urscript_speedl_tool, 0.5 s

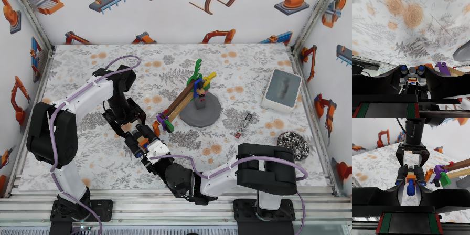R -87 824 354, -61 6 79, 78 -13 61, 36. L -146 858 438, 12 99 -8, 78 -5 62, 65. Camera 948, 1 87 50, 100 -1 0

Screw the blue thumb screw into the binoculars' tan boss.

speedl(in_tool([-0.002, -0.002, 0.001, 0.02, -0.05, -0.62]), a=5) # right
rq_move(157) # right
speedl(in_tool([0.004, 0.001, 0.001, -0.01, 0.01, 0.01]), a=5) # left
rq_move(185) # left
